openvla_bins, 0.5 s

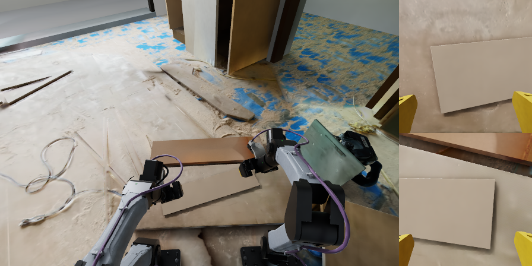R 230 158 804, -26 44 86, 93 -14 35, 93. L -135 248 743, 14 35 93, 95 -31 -3, 93. Camera 812, -3 -67 -74

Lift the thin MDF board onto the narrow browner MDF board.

128 144 145 128 128 128 255 129 145 145 128 128 128 255
